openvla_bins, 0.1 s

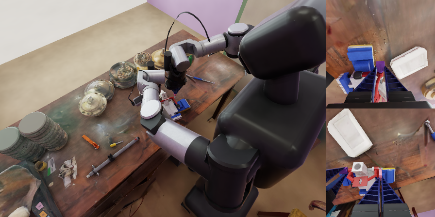R 73 -96 1006, -3 44 90, 91 -35 20, 7. L -57 -22 1019, -5 45 89, -42 -82 39, 24. Camera 910, 0 -53 -85

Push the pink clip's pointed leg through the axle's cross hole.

128 128 128 126 128 128 0 128 128 128 128 128 128 0
